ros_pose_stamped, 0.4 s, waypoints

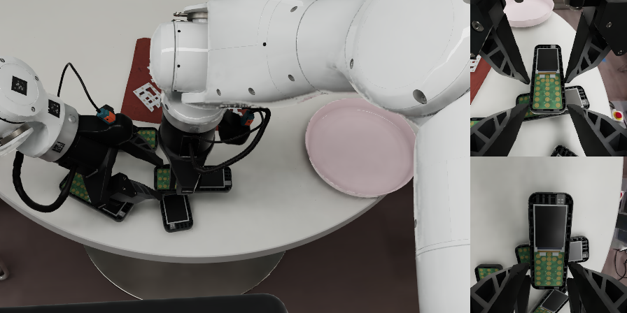R 459 -30 62, 0 9 -100, -100 1 0, 42. L 459 -4 50, -1 -71 -70, -100 1 -1, 43. Camera -1 -16 853, 52 -11 -85, -7 -99 8
right_pose: {position: {x: 0.4589, y: -0.0302, z: 0.0622}, orientation: {x: -0.702, y: 0.711, z: 0.029, w: 0.031}}
right_gripper: {position: 0.0422}
left_pose: {position: {x: 0.4587, y: -0.0038, z: 0.0498}, orientation: {x: 0.647, y: -0.658, z: 0.272, w: 0.272}}
left_gripper: {position: 0.0429}

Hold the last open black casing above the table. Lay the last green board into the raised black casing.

right_pose: {position: {x: 0.4600, y: -0.0423, z: 0.0722}, orientation: {x: -0.697, y: 0.716, z: 0.027, w: 0.029}}
right_gripper: {position: 0.0430}
left_pose: {position: {x: 0.4587, y: -0.0038, z: 0.0498}, orientation: {x: 0.647, y: -0.659, z: 0.272, w: 0.271}}
left_gripper: {position: 0.0304}
